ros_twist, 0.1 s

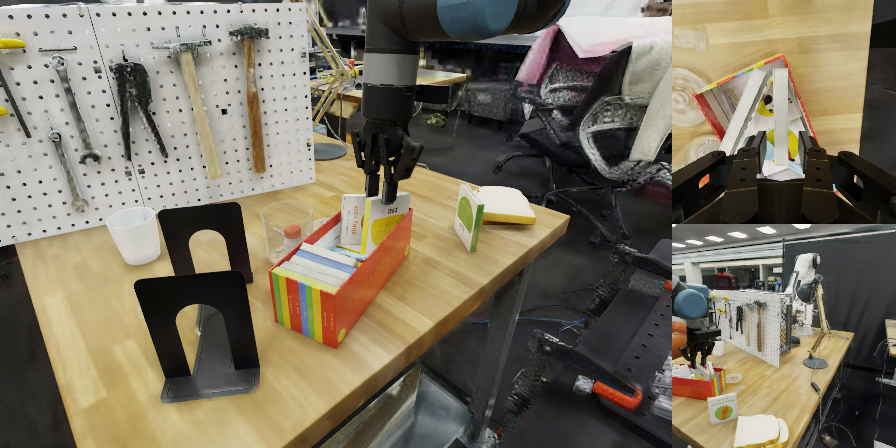R 495 109 150, -5 12 -99, -99 8 6, 29. Camera 117 525 408, 66 -56 -50, -66 -75 -2

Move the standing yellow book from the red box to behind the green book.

twist: {linear: {x: -0.002, y: 0.004, z: -0.022}, angular: {x: 0.07, y: 0.02, z: 0.01}}
gripper: {position: 0.030}
